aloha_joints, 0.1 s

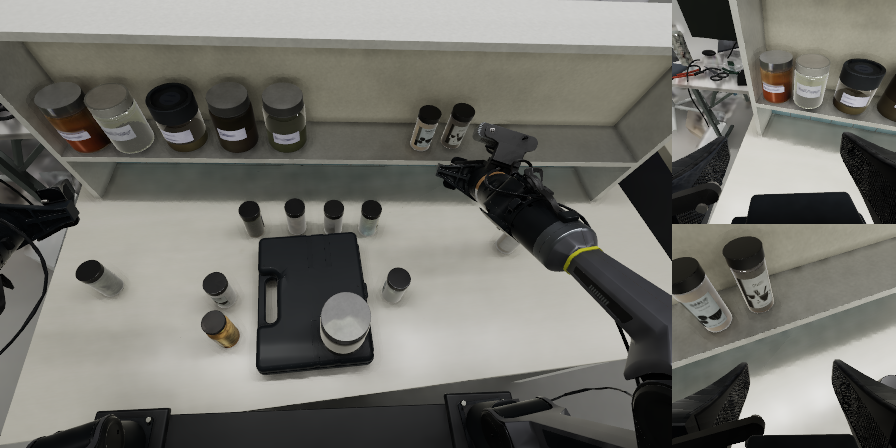R joints 4 84 -53 -48 26 66, 401 -316 211, 73 -23 -65, -34 -94 -6, 69. L joints 15 52 -40 -4 17 4, 298 375 309, 88 22 -41, 25 -97 1, 97. Camera 14 -21 694, 51 -5 -86, -5 -100 3
[0.269, 0.909, -0.702, -0.062, 0.304, 0.069, 0.97, 0.071, 1.466, -0.929, -0.843, 0.452, 1.156, 0.70]

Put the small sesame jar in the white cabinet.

[0.269, 0.909, -0.702, -0.062, 0.304, 0.069, 0.97, -0.073, 1.403, -0.783, -0.690, 0.276, 0.929, 0.70]
